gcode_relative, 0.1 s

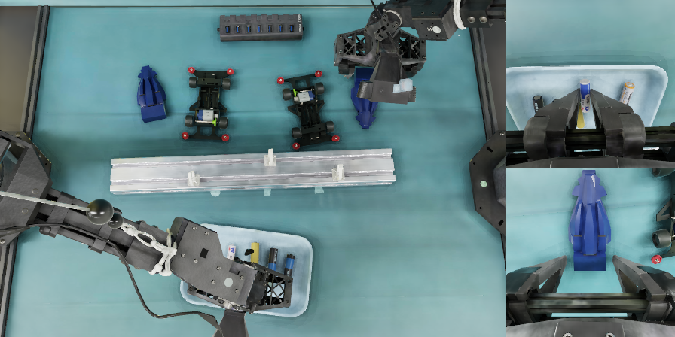R 223 -205 24, 1 0 -100, 7 100 0, 64. L -167 28 27, 0 0 -100, 13 99 0, 12. Camera -180 9 792, 27 0 -96, 0 -100 0

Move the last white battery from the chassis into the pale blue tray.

T1 G91 G1 X-0.4 Y0.3 Z-0.6 A0.0 B0.0 C0.0 S65.2
T2 G91 G1 X-0.1 Y-0.2 Z0.4 A0.0 B0.0 C0.0 S0.0
